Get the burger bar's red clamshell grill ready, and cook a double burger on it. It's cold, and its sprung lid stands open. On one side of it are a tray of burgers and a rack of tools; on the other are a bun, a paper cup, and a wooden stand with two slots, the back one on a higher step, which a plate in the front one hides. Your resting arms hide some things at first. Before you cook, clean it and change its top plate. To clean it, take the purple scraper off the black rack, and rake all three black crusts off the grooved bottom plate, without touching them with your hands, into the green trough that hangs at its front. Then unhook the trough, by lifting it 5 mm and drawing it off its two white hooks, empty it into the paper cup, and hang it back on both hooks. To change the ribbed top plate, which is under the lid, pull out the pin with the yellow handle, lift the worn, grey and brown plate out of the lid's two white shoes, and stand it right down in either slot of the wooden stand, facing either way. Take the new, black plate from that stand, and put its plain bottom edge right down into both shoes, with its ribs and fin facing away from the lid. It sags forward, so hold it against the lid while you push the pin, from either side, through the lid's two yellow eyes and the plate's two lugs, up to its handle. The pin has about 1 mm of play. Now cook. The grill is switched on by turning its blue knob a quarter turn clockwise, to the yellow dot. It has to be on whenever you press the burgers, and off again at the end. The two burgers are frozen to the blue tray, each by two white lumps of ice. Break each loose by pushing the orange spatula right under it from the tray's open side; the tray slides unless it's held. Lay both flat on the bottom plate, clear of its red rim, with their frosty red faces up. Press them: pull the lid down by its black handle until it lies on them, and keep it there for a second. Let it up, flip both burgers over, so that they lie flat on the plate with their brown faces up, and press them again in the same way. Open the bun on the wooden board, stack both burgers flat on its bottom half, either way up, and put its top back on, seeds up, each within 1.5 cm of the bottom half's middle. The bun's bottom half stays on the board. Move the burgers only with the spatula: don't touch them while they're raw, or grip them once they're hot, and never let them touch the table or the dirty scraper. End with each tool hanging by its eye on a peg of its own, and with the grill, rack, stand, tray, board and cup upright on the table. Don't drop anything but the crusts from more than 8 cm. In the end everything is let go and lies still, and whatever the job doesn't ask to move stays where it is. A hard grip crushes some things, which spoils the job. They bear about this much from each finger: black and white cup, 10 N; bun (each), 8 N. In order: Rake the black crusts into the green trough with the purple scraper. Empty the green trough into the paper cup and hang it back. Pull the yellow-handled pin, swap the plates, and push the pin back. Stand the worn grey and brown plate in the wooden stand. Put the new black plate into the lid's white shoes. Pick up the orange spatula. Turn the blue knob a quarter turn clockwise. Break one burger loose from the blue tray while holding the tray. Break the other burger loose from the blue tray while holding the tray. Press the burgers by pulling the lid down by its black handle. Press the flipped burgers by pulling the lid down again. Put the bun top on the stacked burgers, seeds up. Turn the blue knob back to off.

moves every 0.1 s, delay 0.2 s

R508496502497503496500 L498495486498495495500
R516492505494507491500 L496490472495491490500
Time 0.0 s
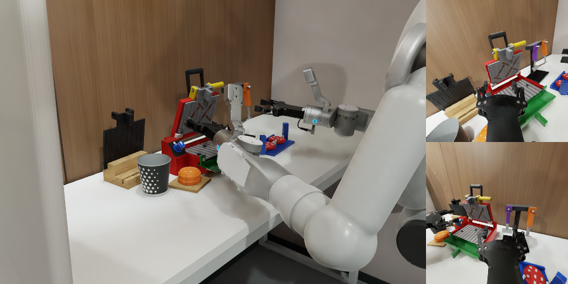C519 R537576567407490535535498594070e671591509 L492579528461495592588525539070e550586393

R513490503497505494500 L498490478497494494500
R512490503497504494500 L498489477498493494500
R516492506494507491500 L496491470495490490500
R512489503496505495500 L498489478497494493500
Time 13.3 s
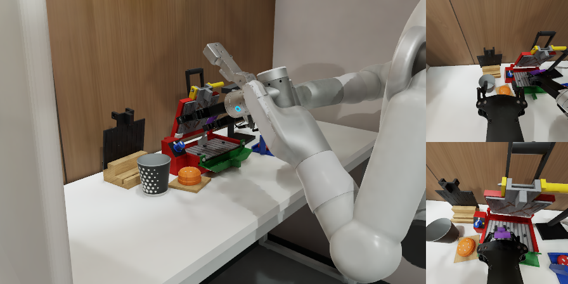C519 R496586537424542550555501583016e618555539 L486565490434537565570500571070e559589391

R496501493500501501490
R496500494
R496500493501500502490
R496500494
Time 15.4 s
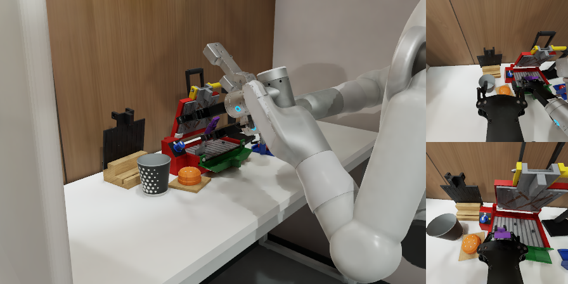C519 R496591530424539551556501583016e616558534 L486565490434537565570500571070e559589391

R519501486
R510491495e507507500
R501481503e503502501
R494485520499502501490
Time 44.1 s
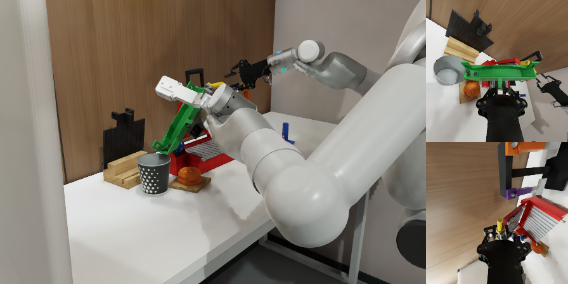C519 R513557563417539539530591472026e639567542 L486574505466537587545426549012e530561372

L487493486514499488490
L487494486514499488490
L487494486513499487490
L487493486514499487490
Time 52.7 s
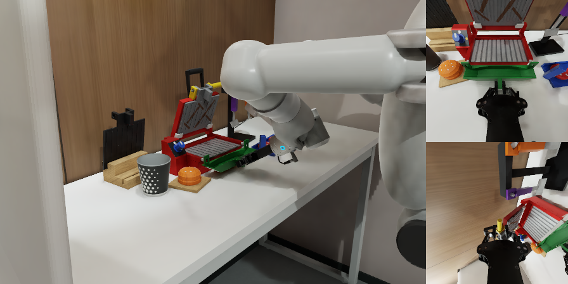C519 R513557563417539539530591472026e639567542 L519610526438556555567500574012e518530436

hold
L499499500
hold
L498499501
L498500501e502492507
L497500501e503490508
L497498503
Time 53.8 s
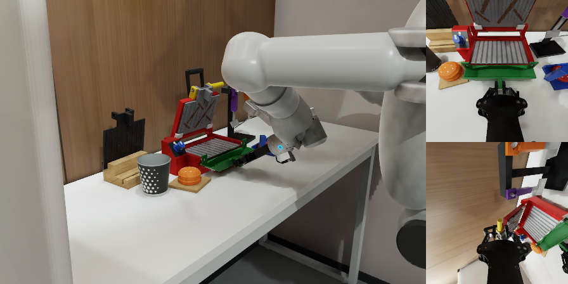C519 R513557563417539539530591472026e639567542 L518609527438556555567500575012e518527438

L498502502e504493508
L499504501
L500503500
hold
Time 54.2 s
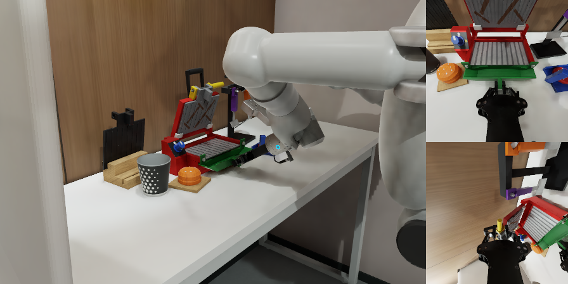C519 R513557563417539539530591472026e639567542 L516610528438556555567500575012e519525439

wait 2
R493503504 L500501500500499500521
R487507507501500499500 L500501500500499500521
R484508508 L509492492500500501517
R483507508 L518483485
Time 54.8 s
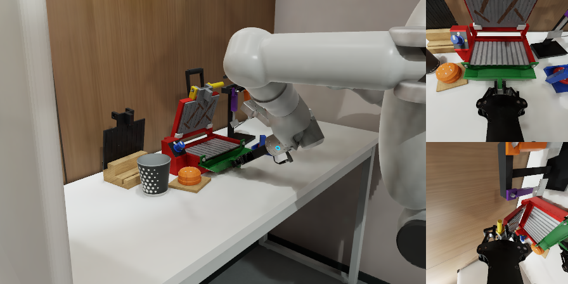C519 R511559564417539539530591472026e638567542 L516610528438556555566500575021e519525440

R490504505 L511472492502500502500
R497501501 L500465502504500503500e502472502
L497473505503500503500e503475504
L495473507503501504500
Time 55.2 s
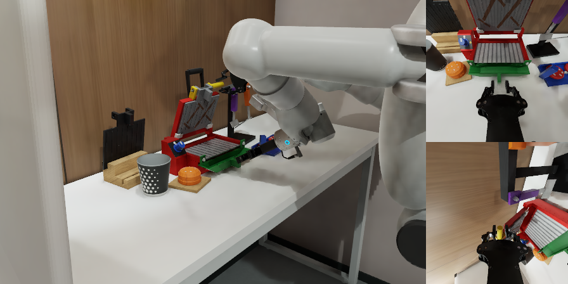C519 R507561567417540540530591472026e634566541 L521603524437554555566500575031e519521440

L493470508503500504500
L490467510504500504500
L489468511504500504500e505475502
Re499504496 L486468511504500504500e507474502
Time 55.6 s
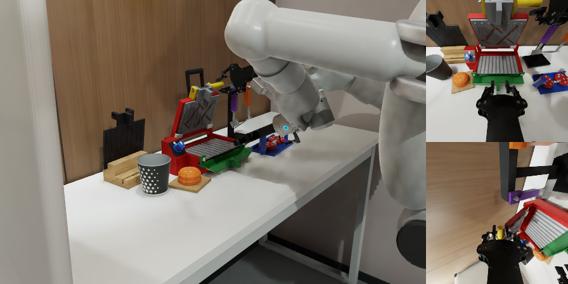C519 R506561567417540540530591472026e634566541 L519591527434548558566500575031e520512440

Re499504496 L486467513504500505500
L483469512503499505500
L482470513503500505500
L482472512504500504500
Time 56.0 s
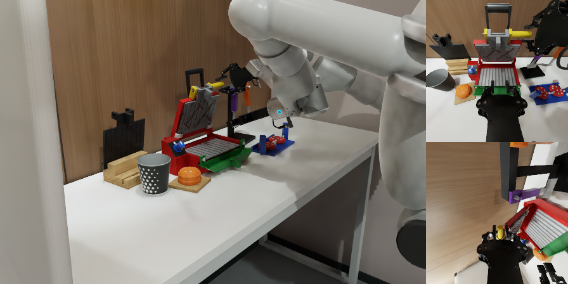C519 R506561567417540540530591472026e634567540 L514579532432541561567500575031e522504440

L488481507503499502500
L490485506502499502500e504490500
L490485507e504490500
L491485507502500503500
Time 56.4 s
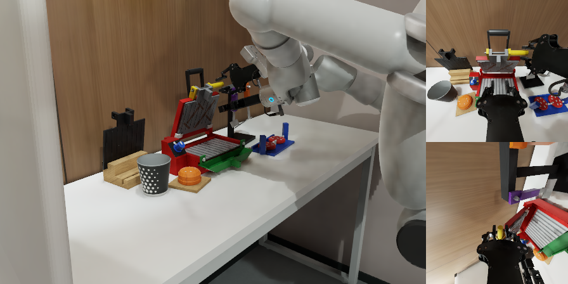C519 R506561567417540540530591472026e634567540 L508570536430536562566500575031e522501438

L493488505
L494491504
L494491503501500501500
L494492503
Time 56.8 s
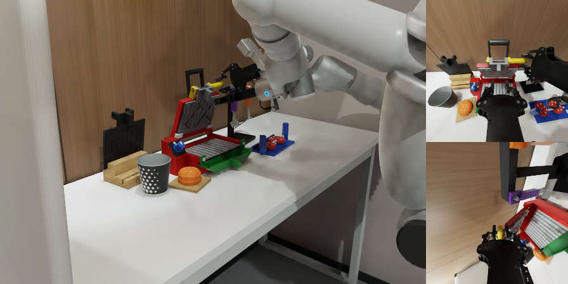C519 R506561567417540540530591472026e634567540 L505566538430533563567500575031e523498438

L494493503
L494493503501499501500
L495493502
L498495501
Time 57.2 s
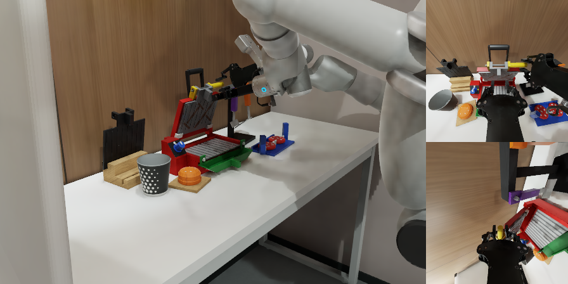C519 R506561567417540540530591472026e634567540 L504563540429532563567500574031e523497438

L499497501
hold
hold
hold
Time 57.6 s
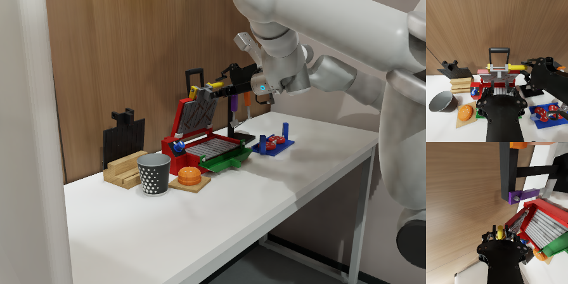C519 R506561567417540540530591472026e634567540 L503562540429531563566500575031e523497437

hold
L495502504501501501500
L490504508
L489506507
L494504504
L496504504
L496504505
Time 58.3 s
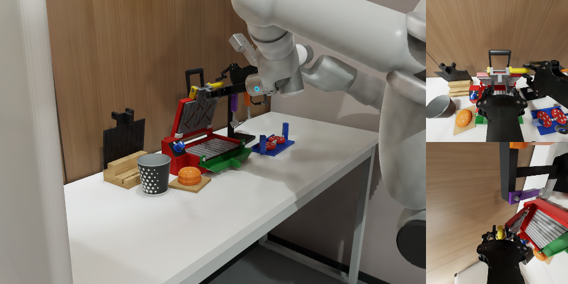C519 R506561567417540540530591472026e634567540 L499562543429530564567500574031e522499438

L495504504
L495504504
L495504504
L496504504
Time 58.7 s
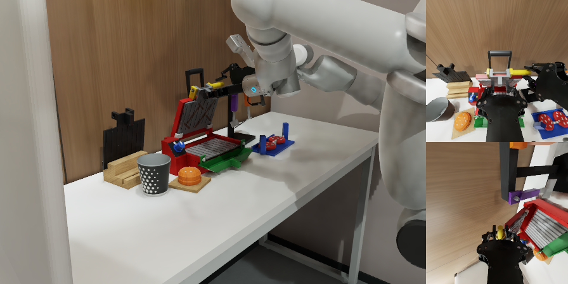C519 R506561567417540540530591472026e634567540 L497563544429530564567500574031e522500439

L498503502e497507499
L500502500e497506498
L499502499
hold
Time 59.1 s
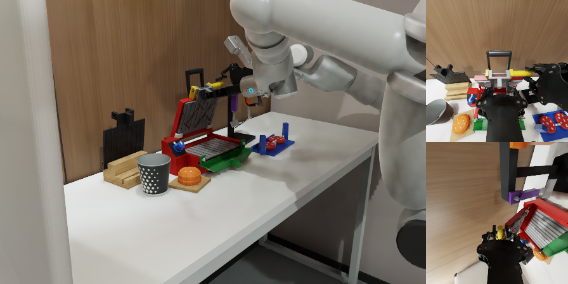C519 R506561567417540540530591472026e634567540 L496564546429530564567500574031e522502439

hold
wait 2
R500500500500500500474 L499500500500500500469
R500500500500500500474 L499500500500500500469
R500500500500500500485 L500500500500500500481
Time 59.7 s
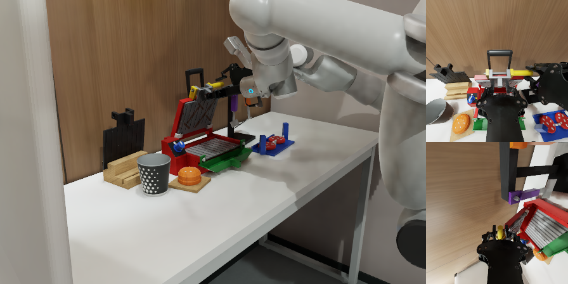C519 R506561567417540540530591472021e634567540 L496564546429530564567500574025e522502439

R500500500500500500486 L500500500500500500489
R500500500500500500486 L500500500500500500489
L500500500500500500489
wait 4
R504500505
R509501510
R516501519
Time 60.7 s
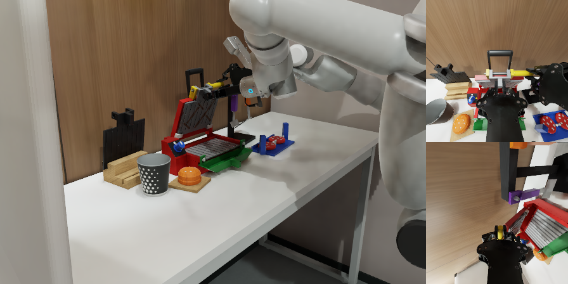C519 R507561567417540540530591472015e634567540 L496564546429530564567500574012e522502439

R520500523
R514500516
R512500513
R512500514e510506499
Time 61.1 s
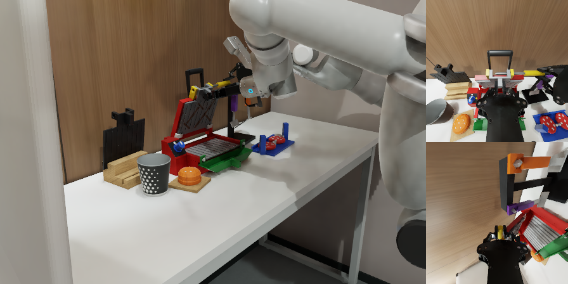C519 R512561574417540540530591472015e639567542 L496564546429530564567500574012e522502439

R513500516e509506498
R508501509
R507500507
R507500508
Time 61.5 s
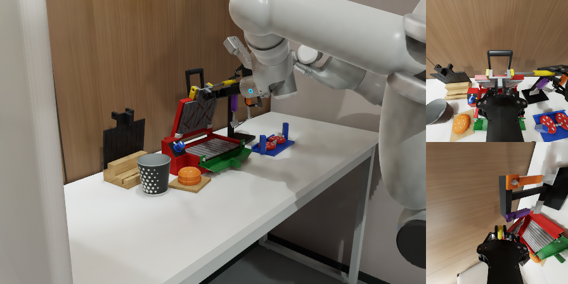C519 R517561579417540540530591472015e643569542 L496564546429530564567500574012e522502439

R507500508
R506500507e503505496
R506500506e502506495
R505500505
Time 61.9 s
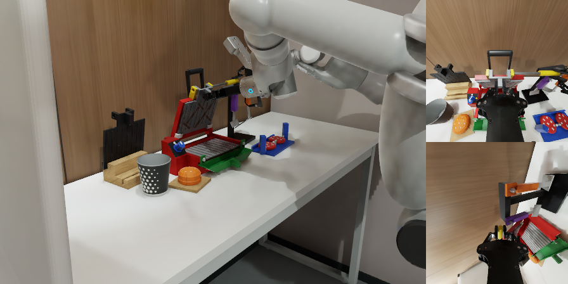C519 R519561582417540540531591472015e645569542 L496564546429530564567500574012e522502439

R505499505
R504499505
R502499503
hold
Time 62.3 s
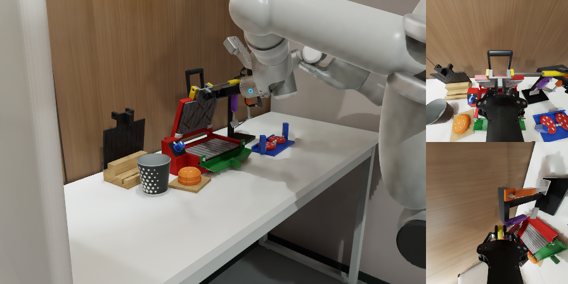C519 R521561583417540540531591472015e646570542 L496564546429530564567500574012e522502439

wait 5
L501496499
L502492498
L503490498
L503489498
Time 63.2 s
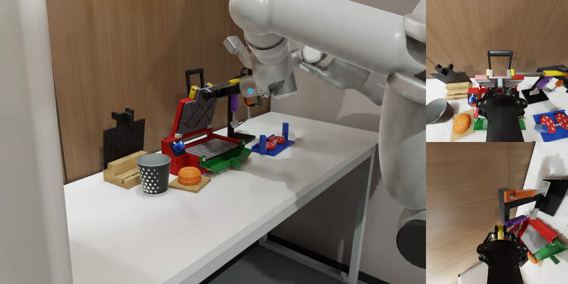C519 R521561584417540540530591472015e646570542 L496564545429530564567500574012e522502439

L510496491
L518502485
L515500477499500499490
L509492473497500497490
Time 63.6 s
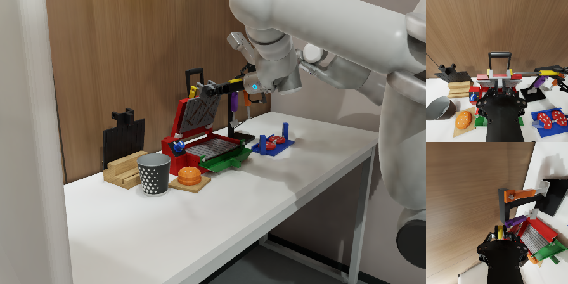C519 R521561584417540540530591472015e646570542 L500562543429530564567500574012e521499436

L495477466495499494490
L487467462494499492490
L477469468497498494490
L474479476499499497490
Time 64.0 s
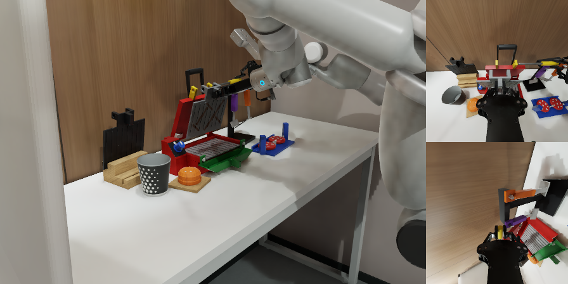C519 R521561584417540540530591472015e646570542 L501559530431540560566501575012e519494426

L475488479498499497490
L471492481e493510469
L467495485e492515472
L465500484
